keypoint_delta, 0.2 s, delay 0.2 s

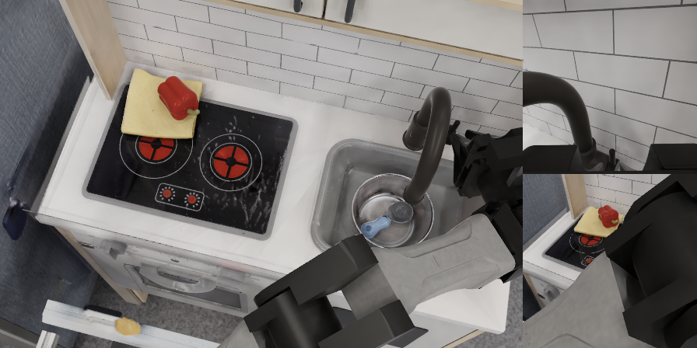R 272 798 376, -21 18 96, 98 3 21, 19. Camera 937, 0 93 38, 100 0 0

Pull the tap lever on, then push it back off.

R499505516504500501495500499
